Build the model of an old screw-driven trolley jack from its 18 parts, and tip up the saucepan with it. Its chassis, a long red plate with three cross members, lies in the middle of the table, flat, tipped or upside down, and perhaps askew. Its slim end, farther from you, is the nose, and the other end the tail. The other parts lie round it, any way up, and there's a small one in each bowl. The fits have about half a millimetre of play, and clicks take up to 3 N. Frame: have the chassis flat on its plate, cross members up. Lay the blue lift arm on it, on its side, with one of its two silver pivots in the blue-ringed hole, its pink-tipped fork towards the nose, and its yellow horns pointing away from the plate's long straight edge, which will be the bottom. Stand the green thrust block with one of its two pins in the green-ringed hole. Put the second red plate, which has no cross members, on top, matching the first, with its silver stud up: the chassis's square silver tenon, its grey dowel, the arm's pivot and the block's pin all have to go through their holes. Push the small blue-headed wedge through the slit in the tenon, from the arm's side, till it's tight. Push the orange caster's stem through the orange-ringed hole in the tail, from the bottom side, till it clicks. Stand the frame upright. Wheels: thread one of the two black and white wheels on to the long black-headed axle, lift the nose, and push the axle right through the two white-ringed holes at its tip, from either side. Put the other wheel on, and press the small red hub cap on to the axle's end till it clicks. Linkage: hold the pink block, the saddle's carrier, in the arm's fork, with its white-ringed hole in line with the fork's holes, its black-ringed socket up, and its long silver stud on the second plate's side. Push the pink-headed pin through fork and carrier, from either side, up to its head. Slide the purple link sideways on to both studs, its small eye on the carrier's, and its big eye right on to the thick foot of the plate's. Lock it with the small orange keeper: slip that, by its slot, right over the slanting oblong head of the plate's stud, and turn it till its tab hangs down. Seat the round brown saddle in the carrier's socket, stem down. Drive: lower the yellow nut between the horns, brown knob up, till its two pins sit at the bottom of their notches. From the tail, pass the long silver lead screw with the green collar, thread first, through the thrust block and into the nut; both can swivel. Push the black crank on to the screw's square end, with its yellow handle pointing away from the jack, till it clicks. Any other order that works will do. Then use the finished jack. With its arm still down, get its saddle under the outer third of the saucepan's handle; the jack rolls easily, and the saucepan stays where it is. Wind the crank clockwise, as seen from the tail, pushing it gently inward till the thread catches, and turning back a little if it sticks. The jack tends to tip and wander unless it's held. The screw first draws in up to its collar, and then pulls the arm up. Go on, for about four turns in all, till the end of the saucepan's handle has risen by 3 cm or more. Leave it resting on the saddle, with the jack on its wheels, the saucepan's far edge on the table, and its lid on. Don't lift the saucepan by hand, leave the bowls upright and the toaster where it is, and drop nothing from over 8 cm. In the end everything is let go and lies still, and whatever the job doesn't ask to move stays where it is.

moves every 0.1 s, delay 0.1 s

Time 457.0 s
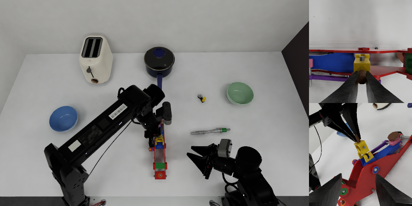C564 R528661281413528541549558565042 L501665296531592477503475403009

L498506498500500505492
L498507499500499503492
L498509499500499503492
L498509499499500503492
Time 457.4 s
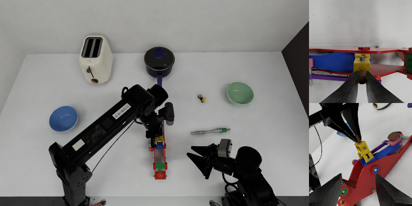C564 R528661281413528541549558565042 L502665296530593478503476403009

L497508499499500504492
L497508499499500504492
L497508499499500504492
L497508499499500504492
L497508499499500504492
L497508499500500504492
L497507499500500504492
L497507499500500504492
L497507499499500504492
L497507499499500504492
L497507499499500503492
L497507499500500503492
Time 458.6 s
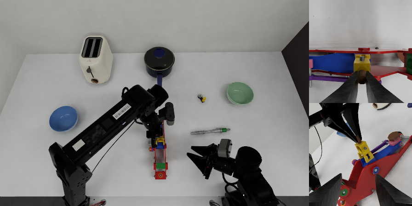C564 R528661281413528541549558565042 L502665295530593478503476403009

L497507499500500503492
L497507499499500503492
L497507499499500504492
L497507499499500504492
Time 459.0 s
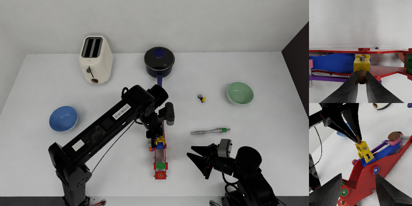C564 R528661281413528541549558565042 L502665295531593478503476403009

L497506500500499502492
L497504500500499500492
L497502500500498498492
L497499501500498496492
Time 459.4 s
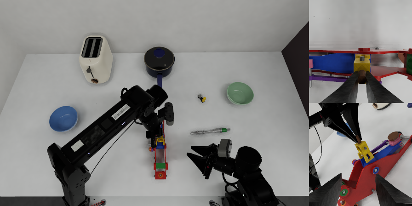C564 R528661281413528541549558565042 L502665295532592478503476403009

L497499501500498494492
L497499501500497492492
L497498500500498492492
L498498500500499493492
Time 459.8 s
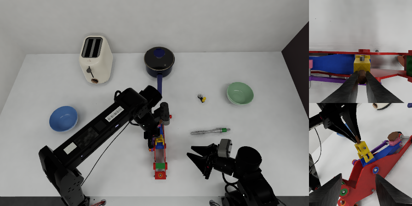C564 R528661281413528541549558565042 L501665295541589479504475403009

L498498500500499496492
L499498501
L499498501
L499498501
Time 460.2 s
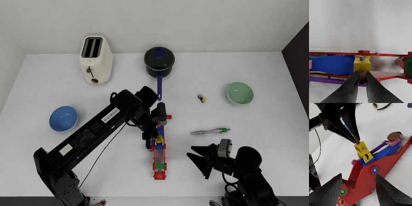C564 R528661281413528541549558565042 L500666295543588479504474403009

L499498501
L499498501
L499498501
L500498501
L500498500
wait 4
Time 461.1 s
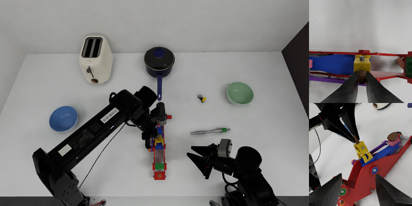C564 R528661281413528541549558565042 L500665295543588479504475403009

L500499500500501499492
L499500500
L499500499500502499492
L499500498
hold
L499500499500502501492
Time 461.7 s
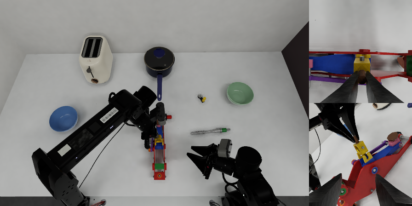C564 R528661281413528541549558565042 L500665295544587479503475403009

hold
L500500499500501503492
L501501499500501504492
L500502500500501505492
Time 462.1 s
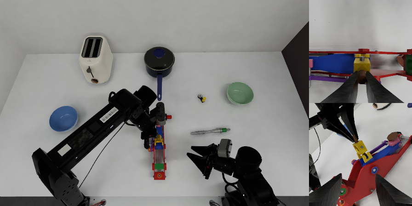C564 R528661281413528541549558565042 L500665295542588479502476403009

L500502500500501506492
L500502500499501506492
L500502500499501507492
L501502499500501507492
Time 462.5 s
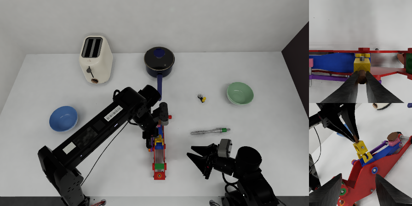C564 R528661281413528541549558565042 L500665295536590478501475403009

L500503499500501507492
L500503499500501507492
L500504499499501506492
L500504499499500505492
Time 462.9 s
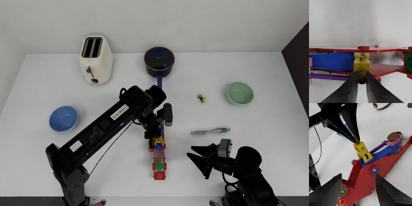C564 R528661281413528541549558565042 L501665295529593477501476403009

L500504499500500503492
L500504499
L500503500
L499502500
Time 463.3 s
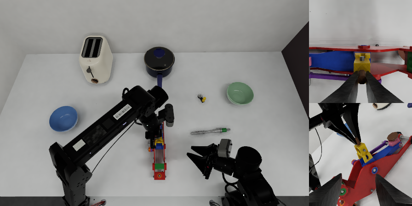C564 R528661281413528541549558565042 L501666295528593477502476403009

hold
hold
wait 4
L500503499
L499505498500500499492
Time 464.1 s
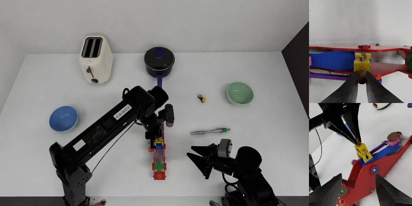C564 R528661281413528541549558565042 L501667295527593477502476403009

L499505498504500499492
L501502498508500499492
L501503500511500499492
L501505500512499499492
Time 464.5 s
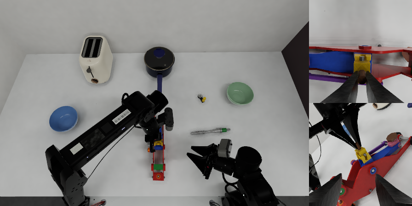C564 R528661281413528541549558565042 L500669293527595483501482402009

L502505500511499499492
L502503501510499499492
L502502501506499499492
L502501502503499499492
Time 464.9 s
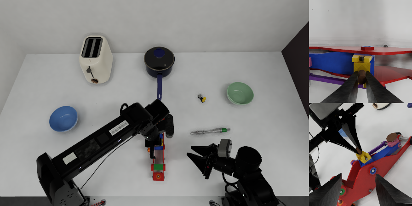C564 R528661281413528541549558565042 L501672292527596494501494400009

L502501502
hold
hold
hold
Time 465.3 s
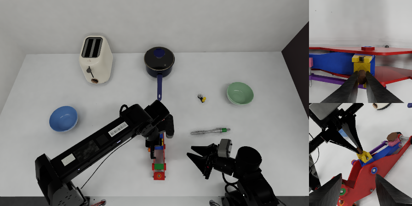C564 R528661281413528541549558565042 L501672292528596495502494400009

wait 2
L500501500501500500514
L500501500500500500513
L499500500500500500510
hold
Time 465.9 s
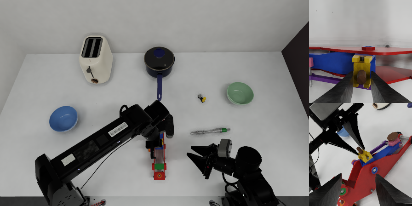C564 R528661281413528541549558565042 L501672292528596496502495400019

hold
hold
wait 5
R507503505501503497491 L498493500
R514506510502507494491 L496486500
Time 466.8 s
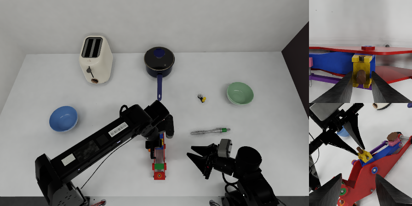C564 R528661281413528542550558565040 L501672292527596495502495400020

R530512520505512481495 L492469499500498494500
R542517528508515470500 L489455498501496488500
R549521530507509459500 L489461488501495479500
R551522529504502453500 L491475479501495472500
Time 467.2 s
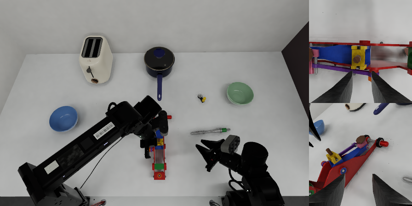C564 R540664291431545557572538558034 L497661291537593497505495400020

R548521526501492452500 L494495476501497470500
R545520523497485453500 L498504479503498470500
R540519519492477456500 L499513479504500472500
R537519516489473458500 L499517479505501473500
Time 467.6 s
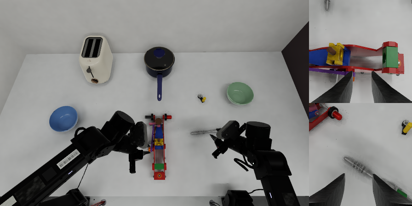C564 R560671304465580550571488569034 L492662278569573500506494400020

R533520513486469463500 L498521479505503476500
R531519511483466466500 L498522479506504478500
R526521508481464471500 L499513484505503483500
R524523505480463474500 L500503490504502488500
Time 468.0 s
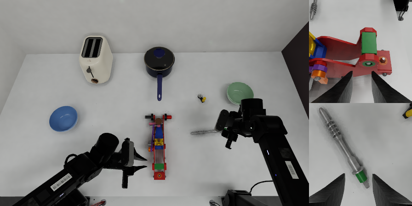C564 R572677311491596525530479593034 L489674269584554499501496400020

R516525500481467481500 L501496497503501493500
R511526498484472486500 L501496500502500496500
R505523495489484493500 L501496502
R502520495494493497500 L501496502
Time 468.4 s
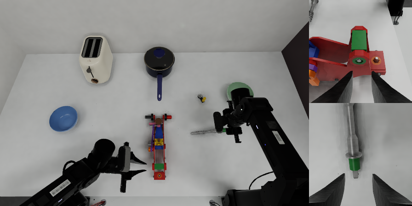C564 R577685313505600507493494600034 L489674267587549500500499400020

R499512495497498500500 L501496502
R499507495497499500500 L502496502
R499504495497499501500 L501497502
R499504494497500501500 L501498501
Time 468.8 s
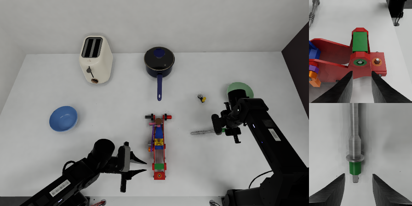C564 R577687313506600507491494599034 L489673268587549500501499400020

R499504494496500501500
R499504494496500501500
R499503496
R499501497
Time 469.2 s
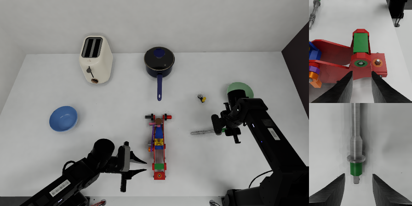C564 R577688312506600505491495599034 L489673268588548500501499400020

R499501498
hold
hold
hold
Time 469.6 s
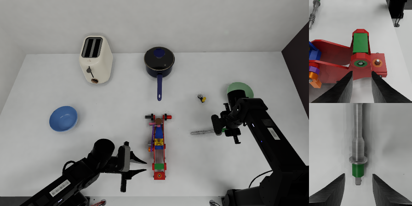C564 R577688312505600504491496600034 L489673268588548500501499400020

hold
R500505500
R501510501
R501514501
R501513502
R500510502
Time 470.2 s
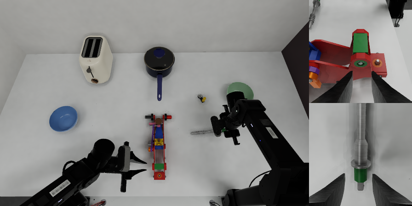C564 R577693311505600503491497600034 L489673268588548500501499400020

R500509502
R500507501
R500507501
R500508501
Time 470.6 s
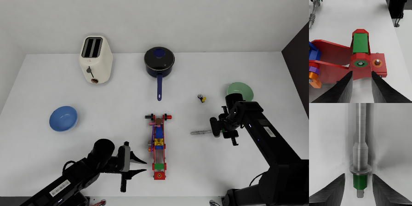C564 R577695311505600503491497600034 L489673268588548500501499400020

R500506501
R501503501
R501502501
R500502501500500500466
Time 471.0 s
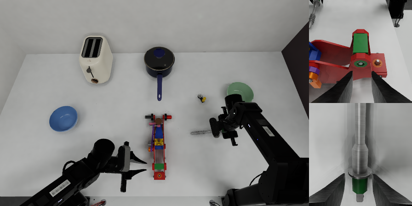C564 R577697312505600504491497600034 L489673268588548500501499400020

R500502500500500500466
R500501500501500500481
R499501500501500500483
R500501501500500500483
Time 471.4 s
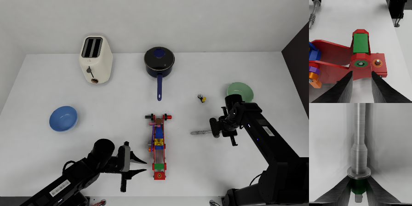C564 R577697312505600504491497600018 L489673268588548500501499400020

R500501501500500500483
hold
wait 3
R500492500 L493497500500500500522
R500484500500501500490 L487494500500500500521
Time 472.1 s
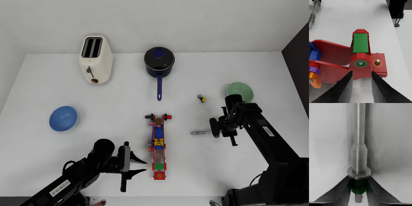C564 R577697312505600504491497600018 L489672268588548501501500400030

R492475494502516502490 L496499498500501500511
R484470486504531504490 L509506497
R470469477505543507490 L509506499
R461471471506549509490 L503504500
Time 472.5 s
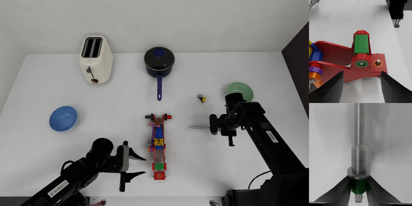C564 R572688309504600509521491597018 L490672268588548500500500400041

R452474463504551512490 L499503499
R448475460503551515490 L499504498
R444477458501547516490 L499503499
R443478457499544517490
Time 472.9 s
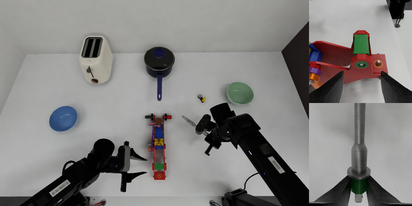C564 R554680296495599513567494574018 L489673268588548501501500400041

R443479457495539517490
R444479458493536516490
R443478459491533515490
R443477460490531514490
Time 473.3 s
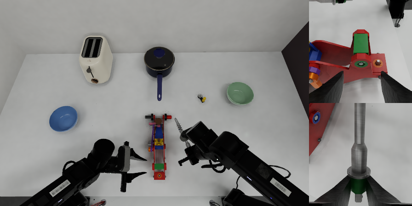C564 R527672276479597510592516535018 L489673268588548501501500400041

R444478462489528511490
R445478463489525510490
R454480470491520508490
R462481476493515506490
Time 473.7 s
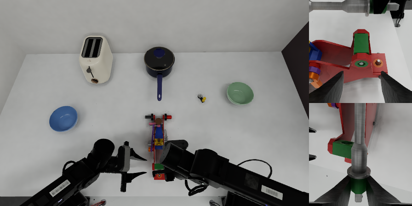C564 R506665259469595501595531507018 L489673268588548501501500400041

R475486486496510503490
R484489493499506502490
R494493499501504501490
R500495503502503500490
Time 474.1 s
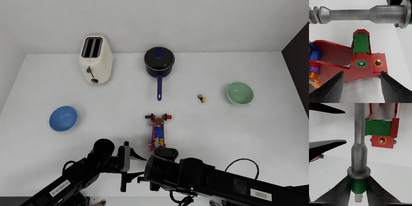C564 R498663254467594498594533497018 L489673268588548501501500400041

R502496505503502500490
R502496505503501500490
R502496505503501500490
R502496505503501500490
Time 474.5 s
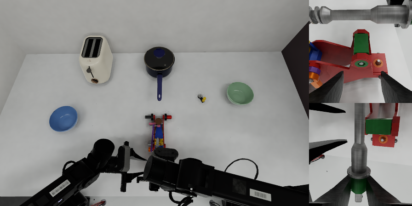C564 R498662254467594498594533497018 L489673268588548501501500400041

R501497504
R501498503
R501498502
hold
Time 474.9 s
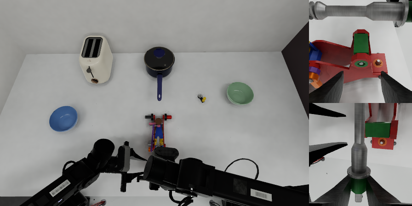C564 R498662255467595500594533497018 L489673268588548500501500400041

hold
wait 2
L504502500
L508504501
L509505501
